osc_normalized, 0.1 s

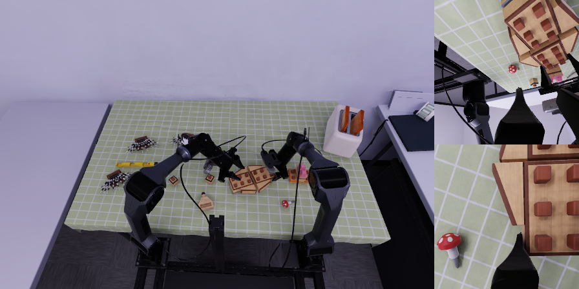R 322 -186 54, -13 30 -95, 94 34 -2, 63. L 257 -35 170, -14 -66 -74, 93 -35 14, 43. Camera -195 18 1016, 57 4 -82, 3 -100 -2

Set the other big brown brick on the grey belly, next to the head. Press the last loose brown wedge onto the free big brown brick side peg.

[0.000, 0.000, 0.000, 0.000, 0.000, 0.000, 0.56, 0.000, 0.000, 0.000, 0.000, 0.000, 0.000, 0.13]
